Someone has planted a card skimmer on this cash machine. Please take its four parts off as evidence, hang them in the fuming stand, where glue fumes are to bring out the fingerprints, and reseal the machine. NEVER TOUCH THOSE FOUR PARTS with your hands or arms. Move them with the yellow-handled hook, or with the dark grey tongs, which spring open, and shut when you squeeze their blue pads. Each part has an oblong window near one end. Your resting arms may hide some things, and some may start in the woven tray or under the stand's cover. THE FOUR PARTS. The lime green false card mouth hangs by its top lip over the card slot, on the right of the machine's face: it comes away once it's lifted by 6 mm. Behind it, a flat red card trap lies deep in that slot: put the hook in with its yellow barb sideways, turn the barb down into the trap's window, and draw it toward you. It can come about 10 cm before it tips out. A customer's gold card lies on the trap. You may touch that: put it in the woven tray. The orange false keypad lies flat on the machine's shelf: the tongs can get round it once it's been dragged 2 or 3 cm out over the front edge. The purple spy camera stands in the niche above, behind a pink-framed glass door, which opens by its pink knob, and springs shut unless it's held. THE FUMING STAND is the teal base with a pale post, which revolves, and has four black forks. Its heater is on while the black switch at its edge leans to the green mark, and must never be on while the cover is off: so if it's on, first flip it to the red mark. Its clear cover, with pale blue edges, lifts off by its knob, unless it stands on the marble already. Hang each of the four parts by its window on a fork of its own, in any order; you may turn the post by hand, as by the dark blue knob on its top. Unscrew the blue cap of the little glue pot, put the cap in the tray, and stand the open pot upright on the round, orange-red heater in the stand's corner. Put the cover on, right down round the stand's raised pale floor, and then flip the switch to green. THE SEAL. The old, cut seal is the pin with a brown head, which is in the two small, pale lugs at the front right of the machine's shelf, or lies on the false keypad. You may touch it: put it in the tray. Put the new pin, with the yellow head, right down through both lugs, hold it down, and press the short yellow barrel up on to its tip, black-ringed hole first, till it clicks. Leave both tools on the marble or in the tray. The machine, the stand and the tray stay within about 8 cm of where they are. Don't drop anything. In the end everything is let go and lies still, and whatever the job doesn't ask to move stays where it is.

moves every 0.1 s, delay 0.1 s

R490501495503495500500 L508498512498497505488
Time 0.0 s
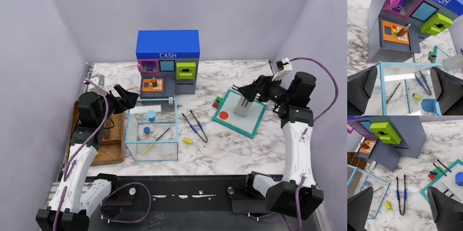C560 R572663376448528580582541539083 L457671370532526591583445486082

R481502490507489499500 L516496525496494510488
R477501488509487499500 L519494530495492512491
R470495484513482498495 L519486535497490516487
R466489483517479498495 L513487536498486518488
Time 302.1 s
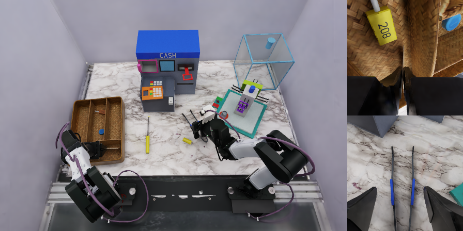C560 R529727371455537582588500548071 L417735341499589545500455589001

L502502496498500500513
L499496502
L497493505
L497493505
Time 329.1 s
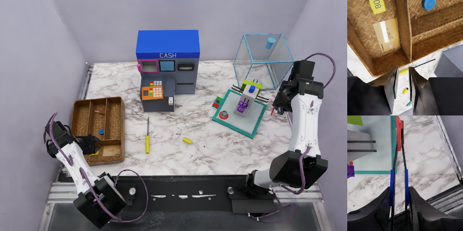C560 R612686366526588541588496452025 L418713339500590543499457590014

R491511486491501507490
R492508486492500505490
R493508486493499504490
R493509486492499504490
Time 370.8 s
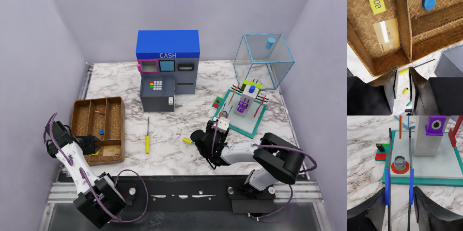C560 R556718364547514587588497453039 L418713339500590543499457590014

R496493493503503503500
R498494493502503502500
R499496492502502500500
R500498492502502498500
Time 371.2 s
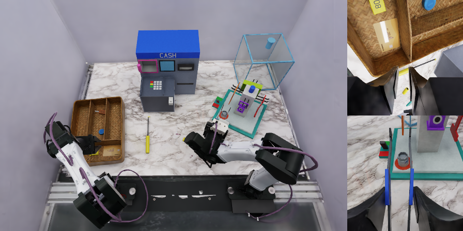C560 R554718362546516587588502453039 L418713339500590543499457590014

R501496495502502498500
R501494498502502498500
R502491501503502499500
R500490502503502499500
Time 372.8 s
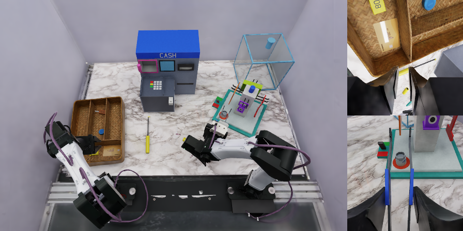C560 R553717360547514587588501452039 L418713339499590543499457590014

R496530462483482506500
R495534465481483506500
R495539468481484505500
R498542473483487503500
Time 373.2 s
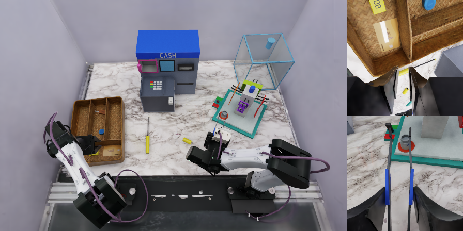C560 R551721351532524592594502467039 L418713339499590543499457590014

R498541478486490502500
R498538485489493502500
R498535490492496502500
R499533492493497501500
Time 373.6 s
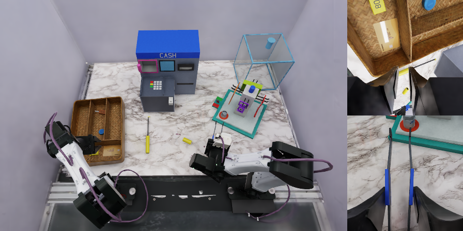C560 R551729346524532592597501474039 L418713339499590543499457590014

R499526493494497502500
R499522494494498502500
R500520494495498502500
R500522494494498501500
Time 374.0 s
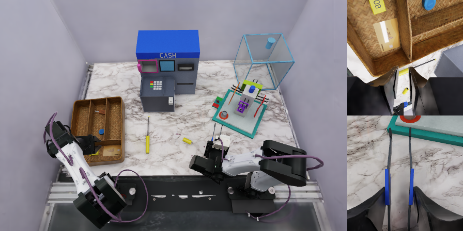C560 R551734346523533592597501475039 L418713339499590543499457590014

R502523493494498500500
R503523493494498500500
R503521493495498501500
R503519493495498501500
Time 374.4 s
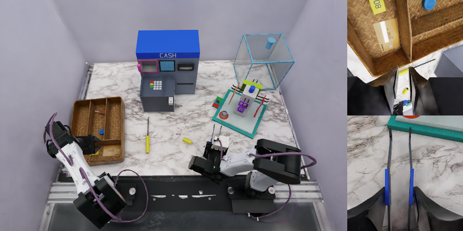C560 R550736346523533591597501475039 L418713339499590543499457590014

R503516494495498501500
R502514494495498501500
R503513494494498500500
R504513493494498499500
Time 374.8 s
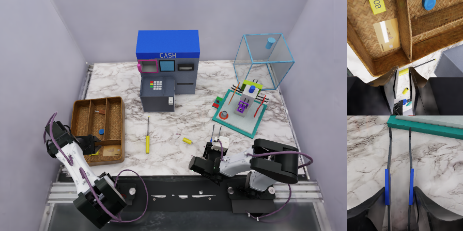C560 R550737346523533592597503475039 L418713339499590543499457590014

R505513493494498499500
R504511494495498499500
R502508495496499499500
R500504498
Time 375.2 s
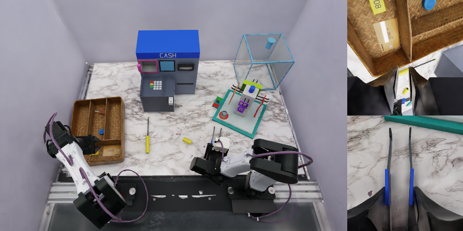C560 R551740344522536591597501476039 L418713339499590543499457590014

R499501499
hold
hold
R499500500500500500532
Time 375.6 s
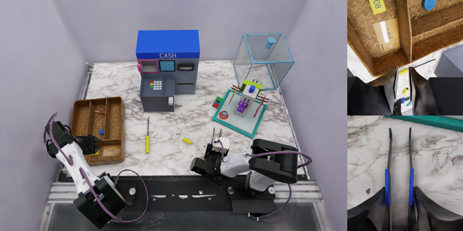C560 R551741344522537590597500477039 L418713339499590543499457590014

R499500500500500500532
R499500500500500500524
hold
hold
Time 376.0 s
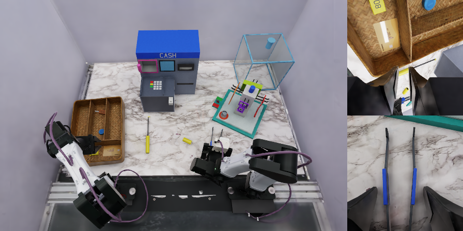C560 R551741344521537590597500477070 L418713339499590543499457590014

hold
hold
hold
hold
hold
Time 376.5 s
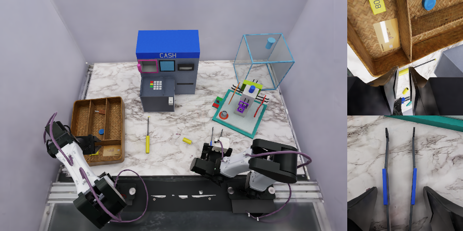C560 R551741344522538590597500477070 L418713339499590543499457590014

hold
R500492501
R500485501
R500477501
R500472502
R500471502
R503473501
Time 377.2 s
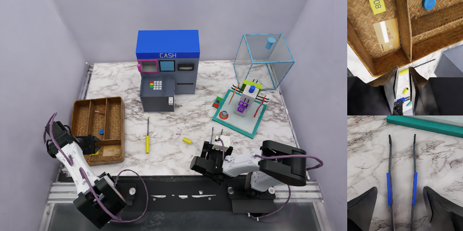C560 R550736344521538590597502477070 L418713339499590543499457590014

R509463507501500498500
R513452513
R519442523502499497500
R522437531503498496500
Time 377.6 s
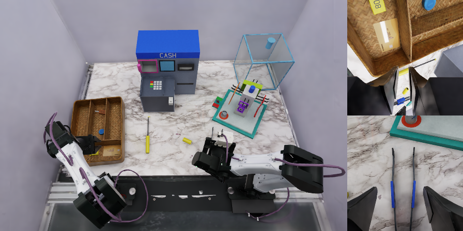C560 R552725346520537591597504477070 L418713339499590543499457590014

R523440534503496493500
R520440537503494492500
R515437538503492493500
R513434540504492495500
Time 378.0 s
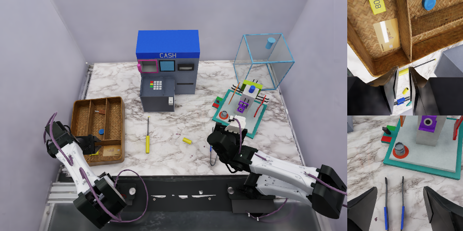C560 R561709355524535590596502473070 L418713339499590543499457590014

R513434540505491496496
R513435541506490497500
R514439542507490497495
R514442544508490497500
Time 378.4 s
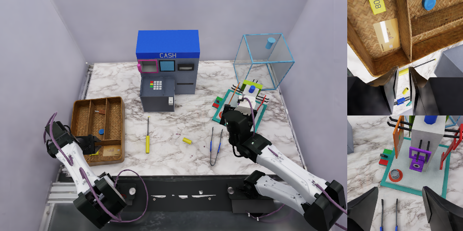C560 R569692367524534591597499474067 L418713339499590543499457590014

R513450544508489498500
R512457544508489498500
R509463538509489499500
R509464539510490500500
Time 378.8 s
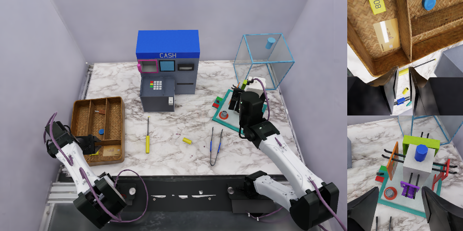C560 R577683378522534591597496477065 L418713339499590543499457590014

R511459540513490501500
R512459541514491501500
R515462543515491500500
R515465544515491499500
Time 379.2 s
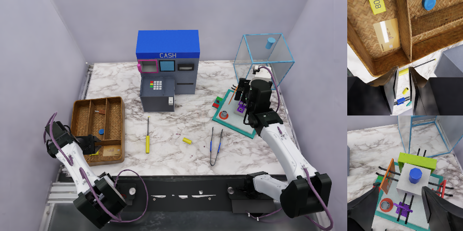C560 R583680389519534592598497481065 L418713339499590543499457590014

R516464544516491499500
R517464546517492499500
R517463546518491499500
R518461546518492498500
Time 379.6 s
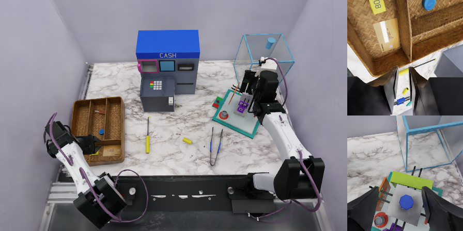C560 R589681400515533593599499485065 L418713339499590543499457590014

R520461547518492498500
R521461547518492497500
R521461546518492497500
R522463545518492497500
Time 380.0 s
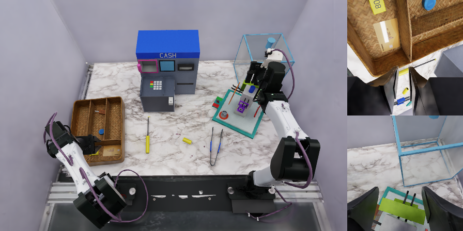C560 R596680413511529595599501488065 L418713339499590543499457590014

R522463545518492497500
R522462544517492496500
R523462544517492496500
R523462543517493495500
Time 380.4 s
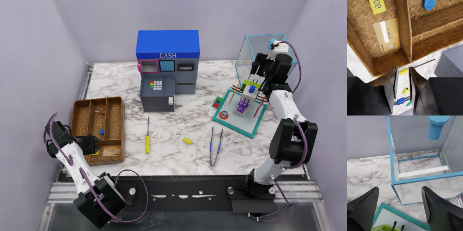C560 R604680426507525597600503492065 L418713339499590543499457590014

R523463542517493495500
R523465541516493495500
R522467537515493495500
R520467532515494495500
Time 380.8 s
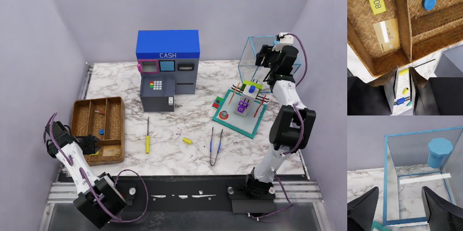C560 R611679439503520598600504496065 L418713339499590543499457590014

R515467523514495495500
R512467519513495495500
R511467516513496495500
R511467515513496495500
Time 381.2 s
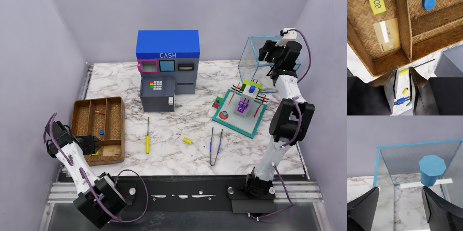C560 R615679447500516599600505499065 L418713339499590543499457590014

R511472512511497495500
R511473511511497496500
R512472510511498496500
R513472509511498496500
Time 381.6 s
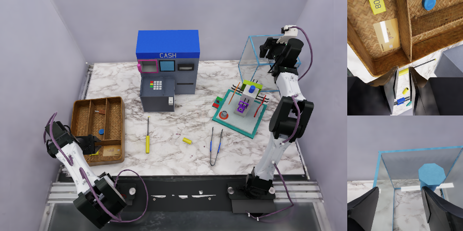C560 R616678450498514599600505502065 L418713339499590543499457590014

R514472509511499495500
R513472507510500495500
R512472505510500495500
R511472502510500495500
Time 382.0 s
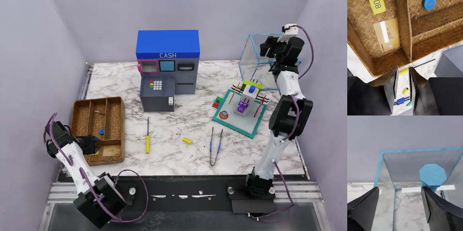C560 R617678453496513599600505503065 L418713339499590543499457590014

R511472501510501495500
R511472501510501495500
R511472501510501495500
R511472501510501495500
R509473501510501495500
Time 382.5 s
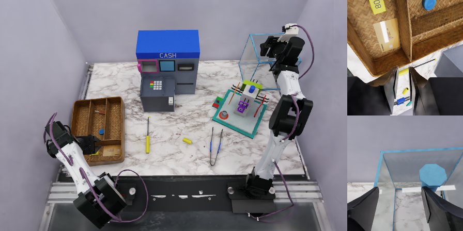C560 R618678453495513599600505504065 L418713339499590543499457590014

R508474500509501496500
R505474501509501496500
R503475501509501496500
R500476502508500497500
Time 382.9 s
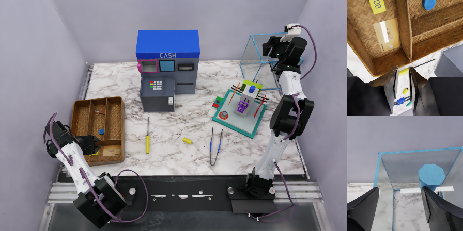C560 R620677453496512599600504504065 L418713339499590543499457590014

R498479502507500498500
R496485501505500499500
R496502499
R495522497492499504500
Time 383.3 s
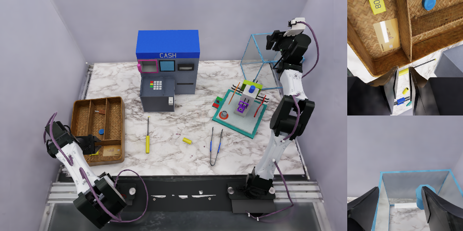C560 R622665454497497600600497503065 L418713339499590543499457590014

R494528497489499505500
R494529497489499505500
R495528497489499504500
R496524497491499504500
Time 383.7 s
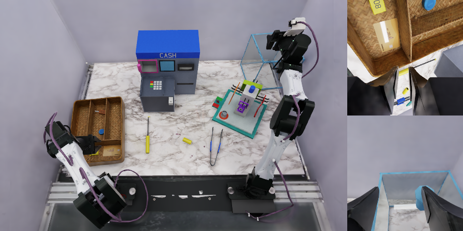C560 R622666454497498600600497503065 L418713339499590543499457590014

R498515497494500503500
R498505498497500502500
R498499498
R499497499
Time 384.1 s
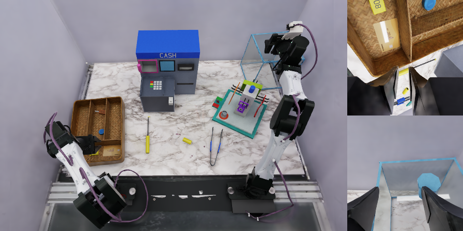C560 R621672454497505600600500503065 L418713339499590543499457590014

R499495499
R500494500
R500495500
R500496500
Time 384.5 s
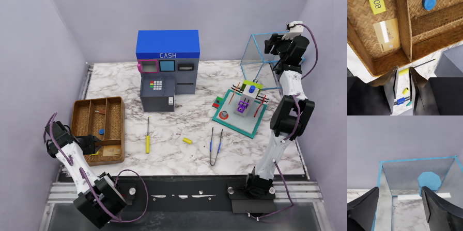C560 R621672453497506600600501503065 L418713339499590543499457590014

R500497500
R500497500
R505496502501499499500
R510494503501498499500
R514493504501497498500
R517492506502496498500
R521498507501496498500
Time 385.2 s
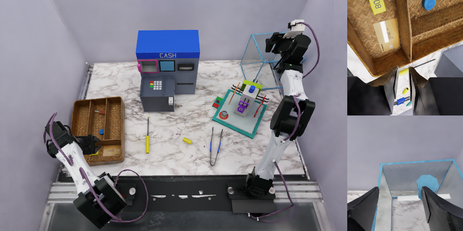C560 R622668453497504600600500503065 L418713339499590543499457590014

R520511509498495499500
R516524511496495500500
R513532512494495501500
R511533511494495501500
